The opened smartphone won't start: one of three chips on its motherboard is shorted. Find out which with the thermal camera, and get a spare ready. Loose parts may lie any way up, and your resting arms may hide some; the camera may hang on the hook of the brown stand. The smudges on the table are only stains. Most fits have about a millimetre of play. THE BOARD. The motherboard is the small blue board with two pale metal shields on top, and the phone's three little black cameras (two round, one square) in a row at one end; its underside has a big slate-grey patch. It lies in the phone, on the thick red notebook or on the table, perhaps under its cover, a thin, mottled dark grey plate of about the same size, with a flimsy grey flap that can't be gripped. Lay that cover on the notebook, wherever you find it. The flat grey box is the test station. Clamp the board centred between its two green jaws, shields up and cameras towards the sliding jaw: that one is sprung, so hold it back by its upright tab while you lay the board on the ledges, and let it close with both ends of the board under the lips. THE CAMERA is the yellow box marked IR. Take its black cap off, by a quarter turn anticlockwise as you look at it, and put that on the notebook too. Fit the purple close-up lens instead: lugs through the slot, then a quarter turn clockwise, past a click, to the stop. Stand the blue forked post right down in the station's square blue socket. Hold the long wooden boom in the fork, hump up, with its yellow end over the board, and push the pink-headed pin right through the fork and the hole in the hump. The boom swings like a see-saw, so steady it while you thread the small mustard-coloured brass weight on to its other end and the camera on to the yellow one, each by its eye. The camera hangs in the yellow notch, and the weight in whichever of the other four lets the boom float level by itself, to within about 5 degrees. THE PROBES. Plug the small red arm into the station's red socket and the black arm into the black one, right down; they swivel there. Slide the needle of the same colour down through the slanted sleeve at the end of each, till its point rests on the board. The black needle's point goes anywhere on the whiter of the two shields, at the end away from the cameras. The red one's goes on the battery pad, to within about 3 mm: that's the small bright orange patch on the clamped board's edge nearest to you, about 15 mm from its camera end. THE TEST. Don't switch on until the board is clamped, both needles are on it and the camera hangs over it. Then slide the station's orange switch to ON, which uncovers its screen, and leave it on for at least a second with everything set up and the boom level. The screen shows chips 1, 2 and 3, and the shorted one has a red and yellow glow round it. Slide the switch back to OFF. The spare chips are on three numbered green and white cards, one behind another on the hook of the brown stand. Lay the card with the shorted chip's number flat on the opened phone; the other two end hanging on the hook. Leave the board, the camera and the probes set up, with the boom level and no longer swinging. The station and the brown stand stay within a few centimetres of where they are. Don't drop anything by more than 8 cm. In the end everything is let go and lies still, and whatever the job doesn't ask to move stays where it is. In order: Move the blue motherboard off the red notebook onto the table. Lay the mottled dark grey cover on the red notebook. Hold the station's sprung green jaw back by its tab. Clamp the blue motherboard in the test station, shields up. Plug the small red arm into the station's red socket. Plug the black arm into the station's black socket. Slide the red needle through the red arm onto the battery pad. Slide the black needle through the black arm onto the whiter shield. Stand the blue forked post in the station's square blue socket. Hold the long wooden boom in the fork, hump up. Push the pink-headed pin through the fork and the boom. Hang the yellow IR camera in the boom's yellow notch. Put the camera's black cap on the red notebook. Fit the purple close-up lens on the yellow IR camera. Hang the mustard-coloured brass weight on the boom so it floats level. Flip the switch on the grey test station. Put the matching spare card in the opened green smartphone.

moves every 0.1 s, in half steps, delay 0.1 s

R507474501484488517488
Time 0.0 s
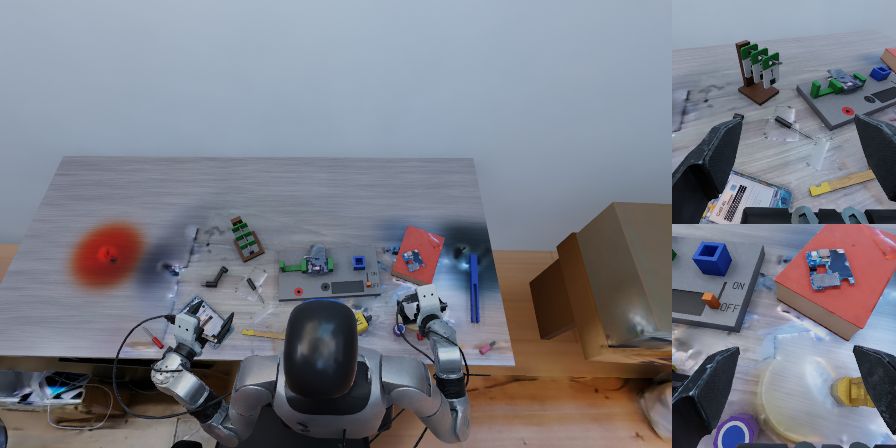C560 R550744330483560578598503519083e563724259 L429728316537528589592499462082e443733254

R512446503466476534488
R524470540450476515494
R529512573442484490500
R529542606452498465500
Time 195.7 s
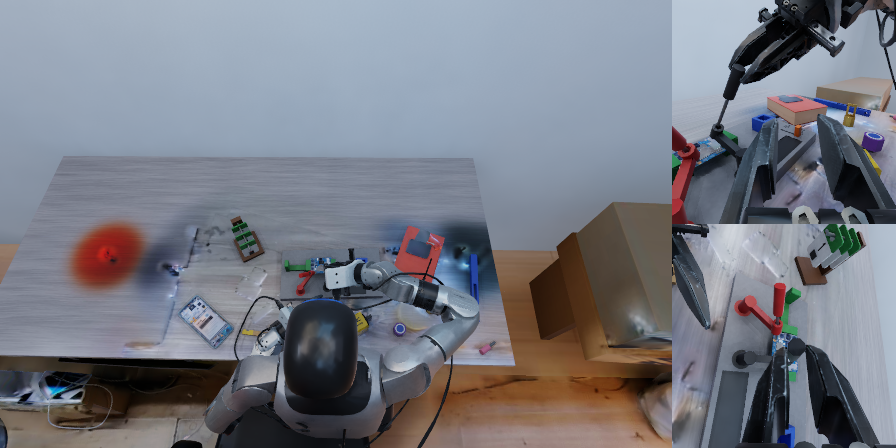C560 R493728341425557534496445583011e567698306 L495739325580482557558498419027e437732261

R498506501
R498508501
R497512504
R499512507
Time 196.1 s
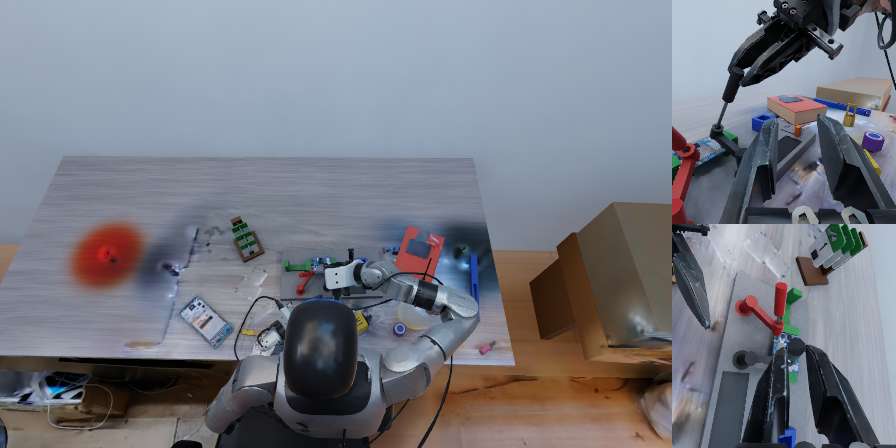C560 R493729342425557534496445584011e566698306 L495739325580482557558498419027e437732261

R498512505
R498512505
R498510505
R498510505
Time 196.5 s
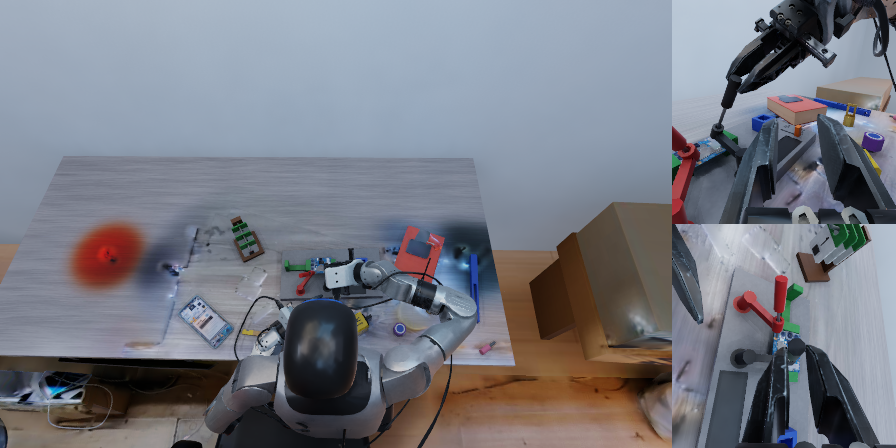C560 R493731343425557534496445584011e566699307 L495739325580482557558498419027e437732261

R498510505
R496512506
R496510506
R498510505
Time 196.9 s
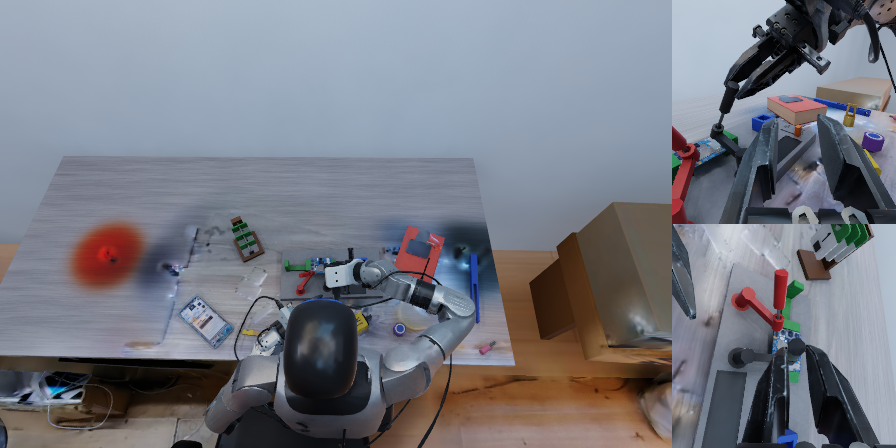C560 R493733344425557534496445584011e565700307 L495739325580482557558498419027e437732261

R498510505
R499510507
R496510506
R497506504
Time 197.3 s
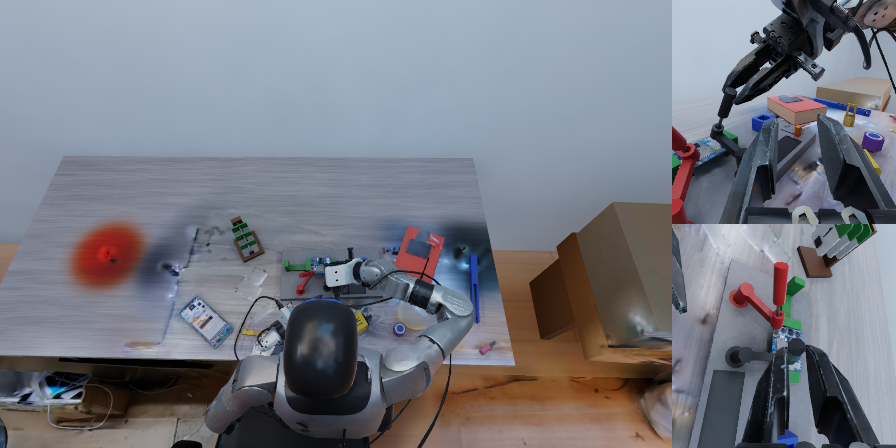C560 R493734345425557534496445584011e565701307 L495739325580482557558498419027e437732261

R498502501
hold
hold
R498500501500500500540
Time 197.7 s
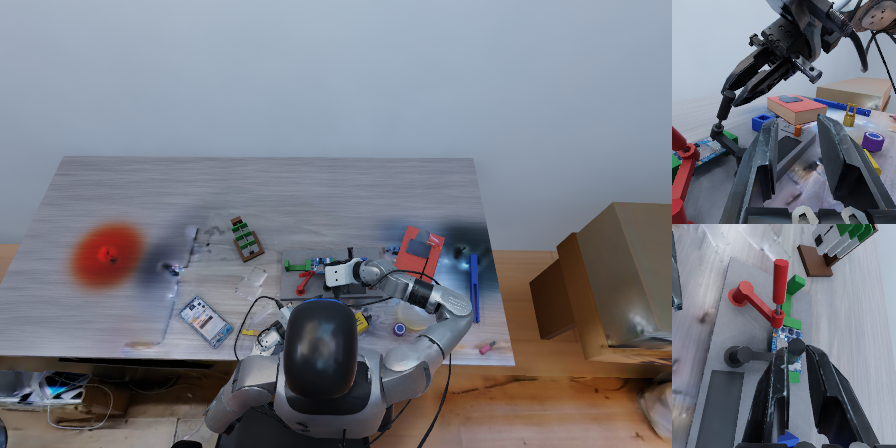C560 R493735345425557534496445584011e565701307 L495739325580482557558498419027e437732261

R498500501500500500540
R497500499500500500536
R496500497498500501515
R496500497
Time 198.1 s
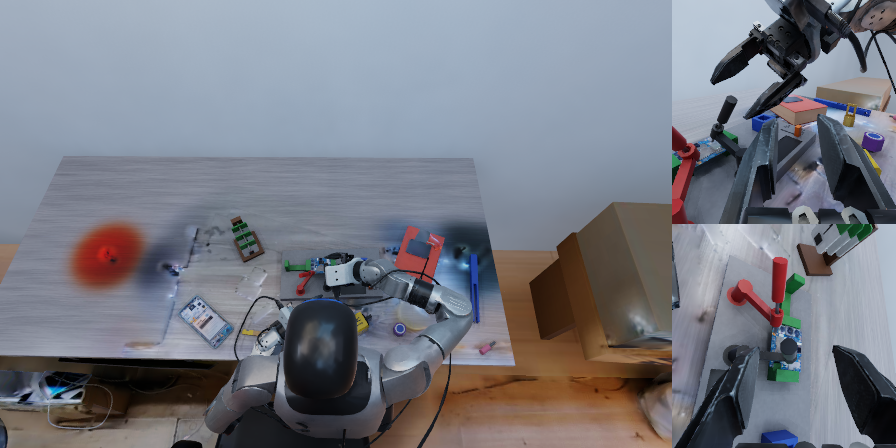C560 R493735345426558534496445584055e564701307 L495739325580482557558498419027e437732261

R496500497
R496500497
R496500497
R496500497
R496500497
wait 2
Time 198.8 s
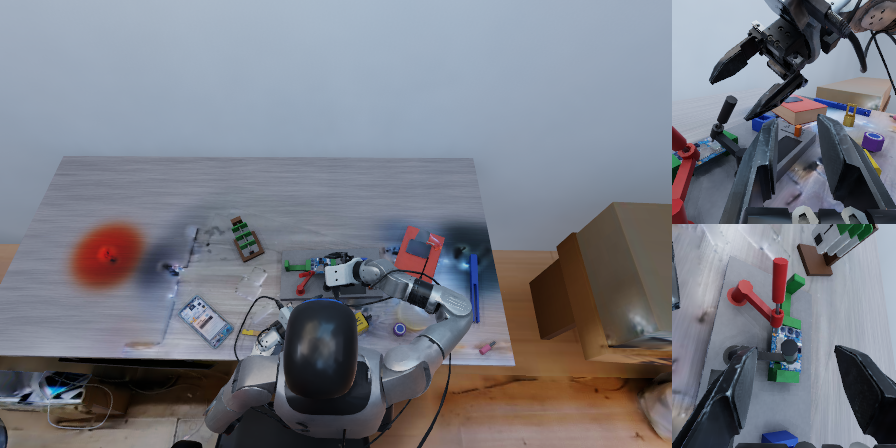C560 R493735345425557534496445584055e565701307 L495739325580482557558498419027e437732261

hold
R514488493
R529476486
R537464480
R533460477
R568474485496522511485
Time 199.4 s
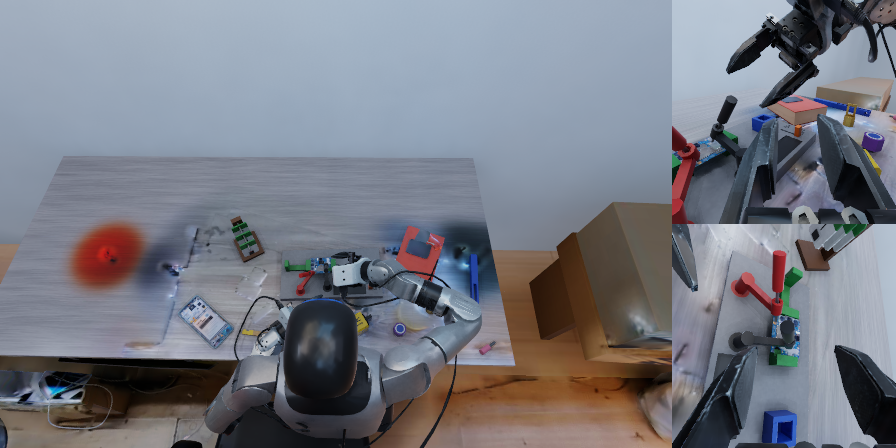C560 R499732344426558535496446584055e569698303 L495739325580482557558498419027e437732261

R605488491494546519485
R626496494489562523492
R623490498490564525500
R623496501488564526500
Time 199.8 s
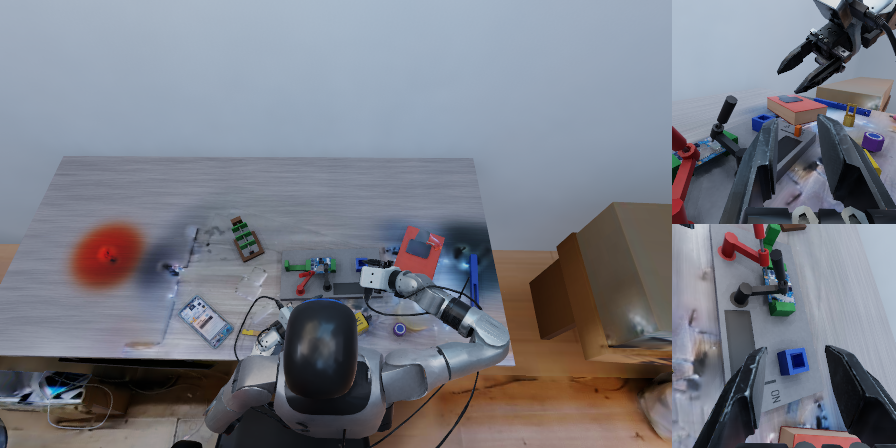C560 R519732342436556552526452584041e577691289 L495739325580482557558498419027e437732261

R625502502485566525500
R630512506485570523500
R637518507483572519500
R639530504480574519500
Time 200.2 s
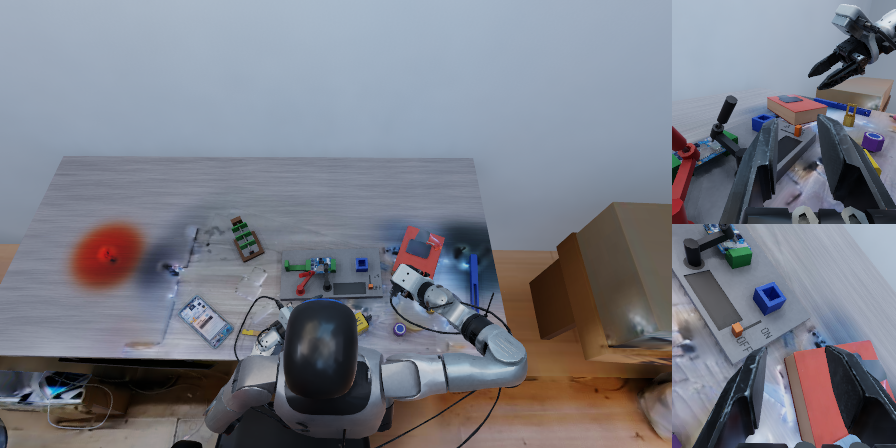C560 R543734342456556571567468567041e579681278 L495739325580482557558498419027e437732261

R645538501479576517500
R648546497479576517500
R651550496481576516500
R653554495482576518500
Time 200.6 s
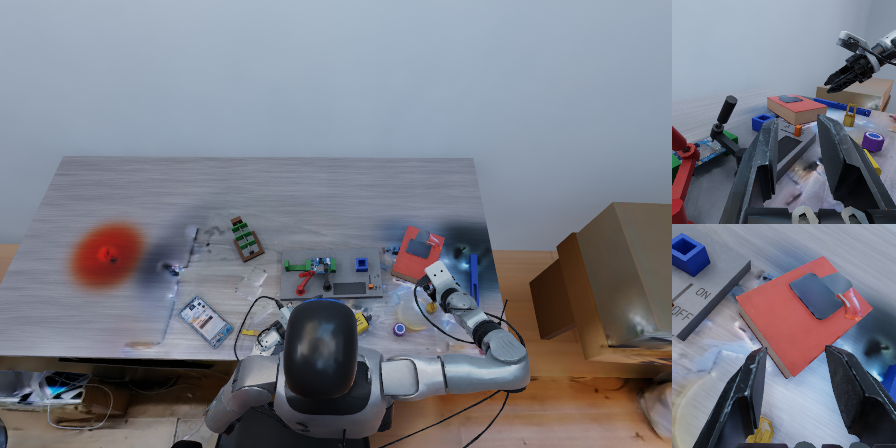C560 R563740343480561577590481539041e579680277 L495739325580482557558498419027e437732261

R651558491483574519500
R655558489485574520500e507562497
R654556492489574523500e505572502
R609526496495550513500
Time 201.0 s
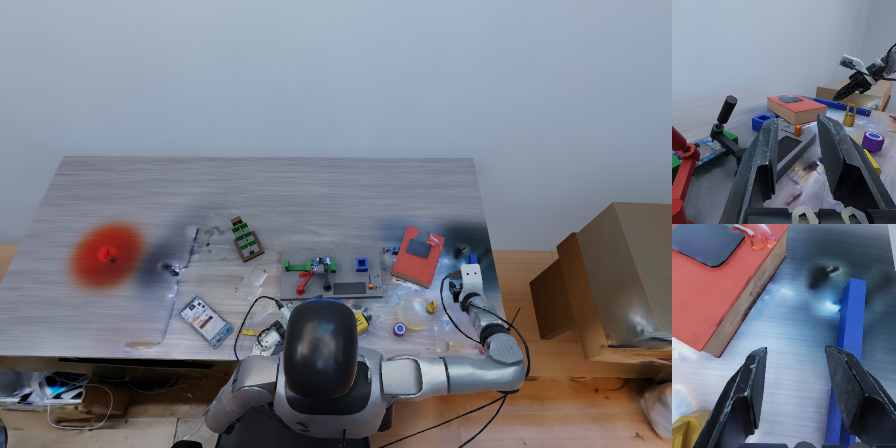C560 R589753343506568573600499492041e580689277 L495739325580482557558498419027e437732261

R562498499498524501500
R527494491496508497500
R516496492
R517496494
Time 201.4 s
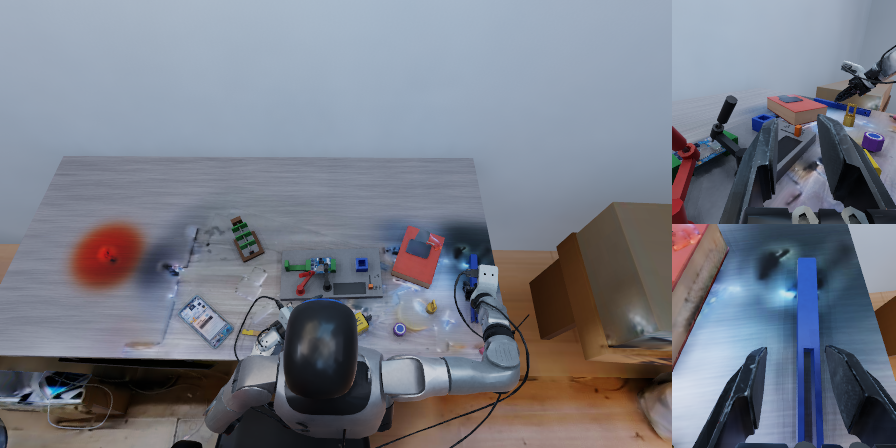C560 R595753344511569571599502483041e580693278 L495739325580482557558498419027e437732261

R517494494
R517496494
R515496495
R515496495
R515496495
R513496496
R513496496
R513496494
R514498493
R513498494
R513498494
R513496494
R513498494
R513498494
R513498494
R513498494
R513498494
R513498494
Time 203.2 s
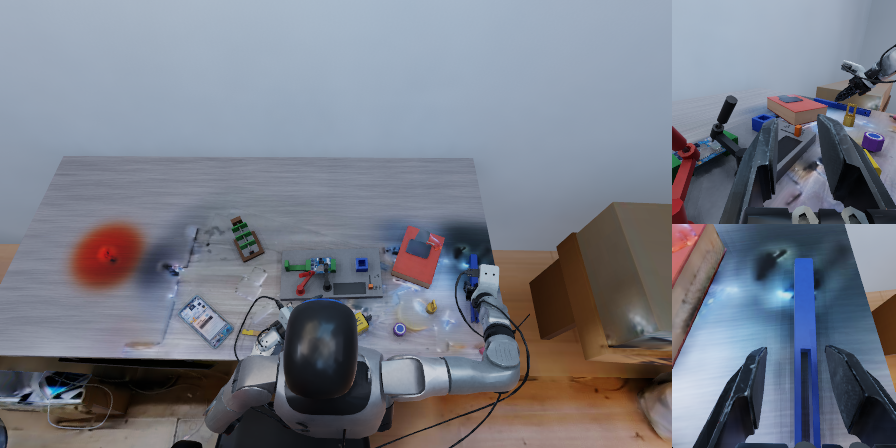C560 R596753344512569571598501482041e580693278 L495739325580482557558498419027e437732261

R509498496
R507498497
R505498497
R505500497
R504500498
R504500498
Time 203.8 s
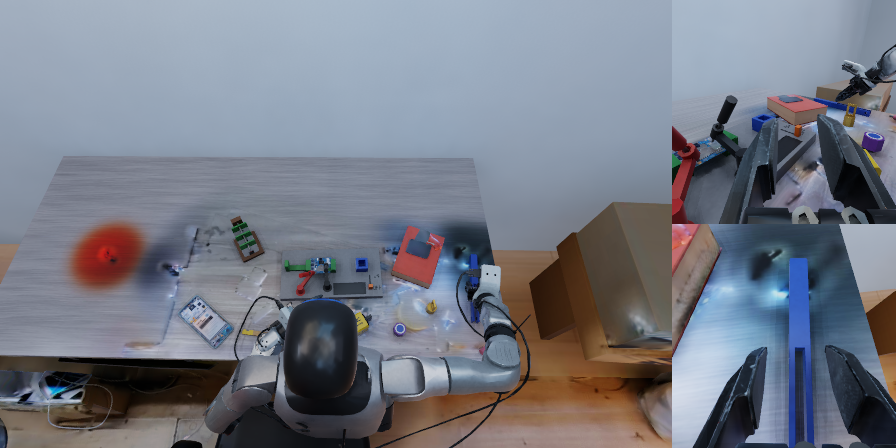C560 R597753344513569571598500482041e580693278 L495739325580482557558498419027e437732261

hold
R505508506
R508518516
R508522521
R511524513
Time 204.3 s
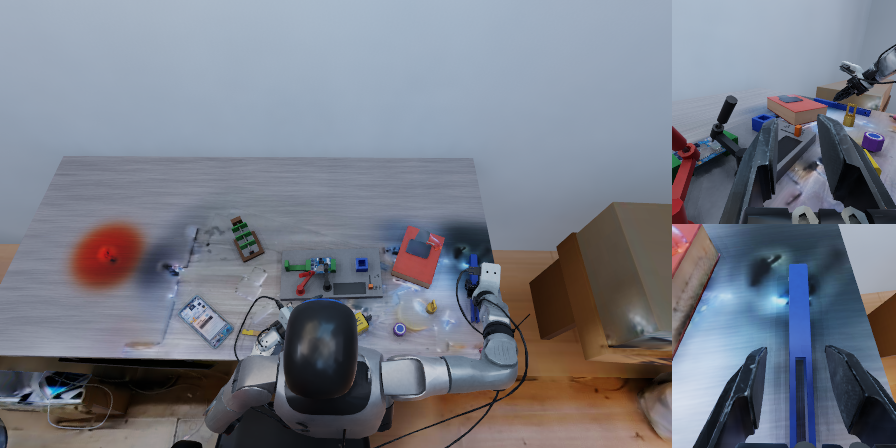C560 R597754346513568572598501481041e579695279 L495739325580482557558498419027e437732261

R511520508
R506514504
R504512505
R503512507
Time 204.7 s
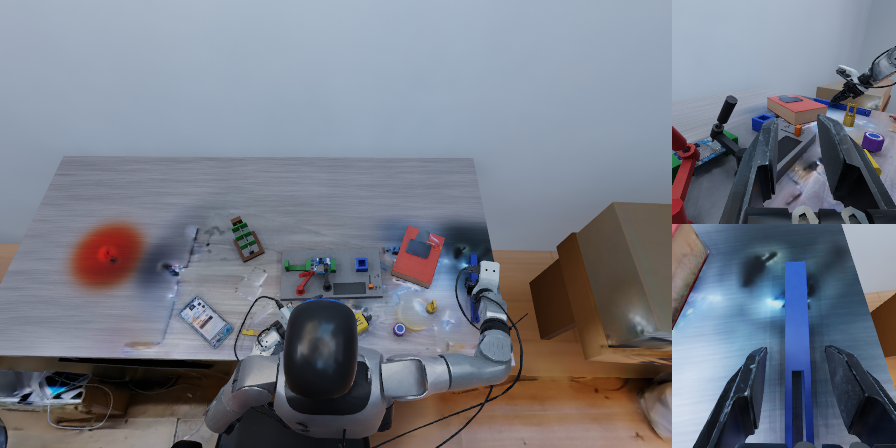C560 R598757348513569571598501481041e578699282 L495739325580482557558498419027e437732261

R503514510
R504514509
R503512505
R503508501
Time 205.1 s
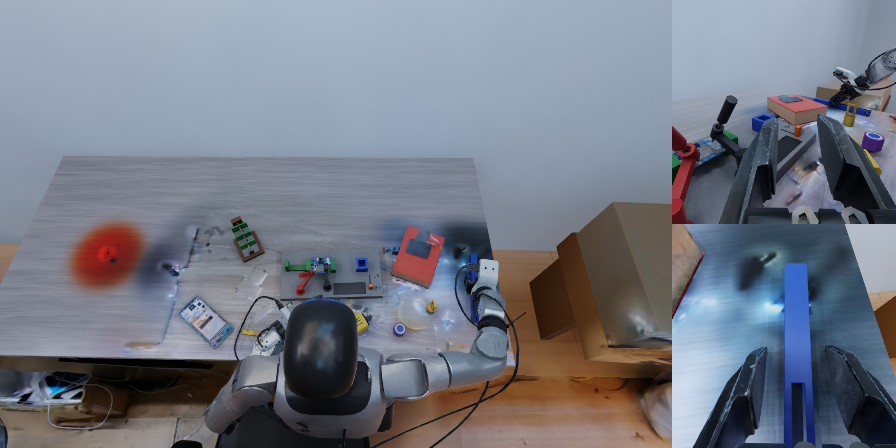C560 R599759351513569572598501481041e577701284 L495739325580482557558498419027e437732261

R499506498
R497504499
R496502502
R496502502
R496502502
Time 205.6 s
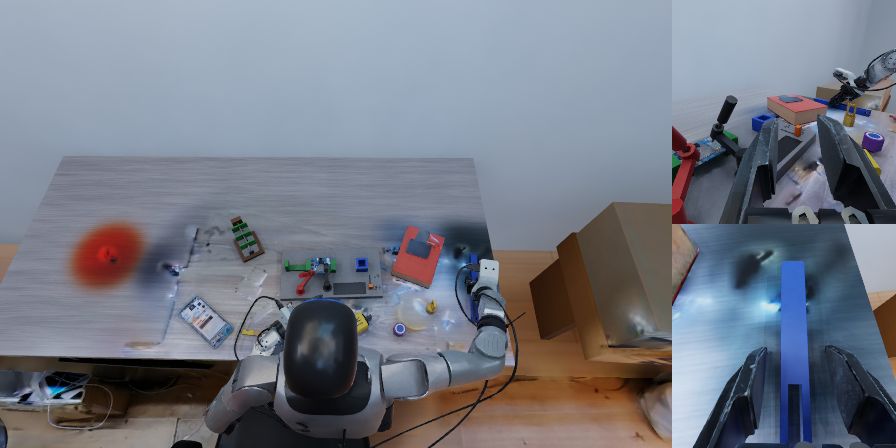C560 R599759351514569571598500481041e577702285 L495739325580482557558498419027e437732261

R496504500
R496504500
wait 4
R498500501502500499460
R498500501502502499460
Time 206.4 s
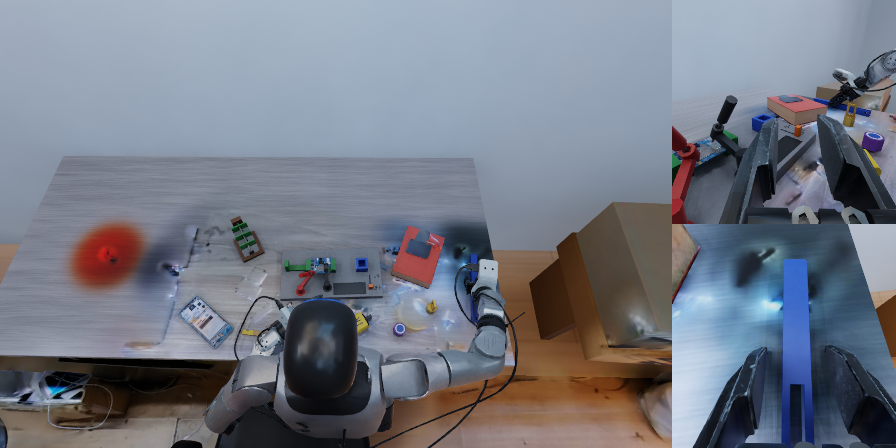C560 R599760350513569571598500481026e577702285 L495739325580482557558498419027e437732261

R498500501502500499475
R500500500501500502482
R500500500501500502482
R498500501501500502482
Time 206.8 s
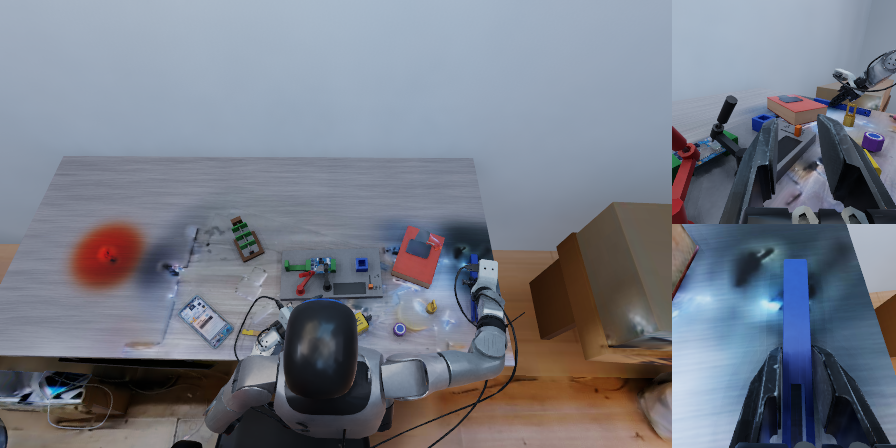C560 R599760350514569571598500481018e577702285 L495739325580482557558498419027e437732261

hold
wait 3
R500482500
R500464500
R497452499
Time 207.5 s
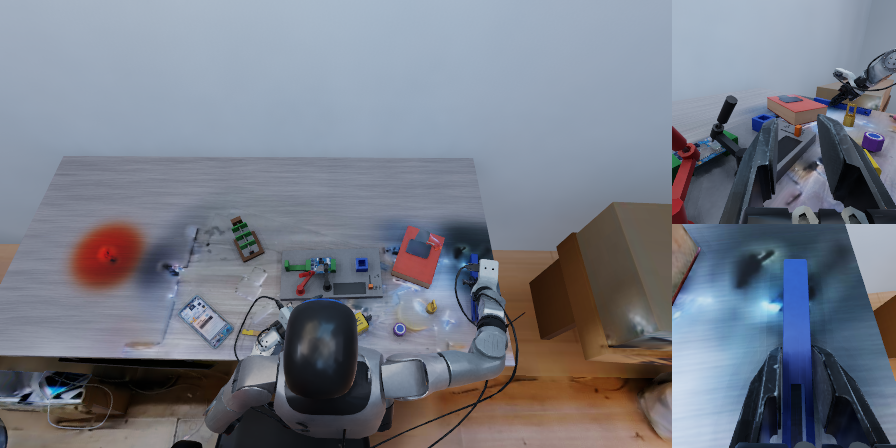C560 R599758350514569571598500482018e578700284 L495739325580482557558498419027e437732261

R499446503
R478452515494490474490
R462456527486480449490
R445458533484470430490
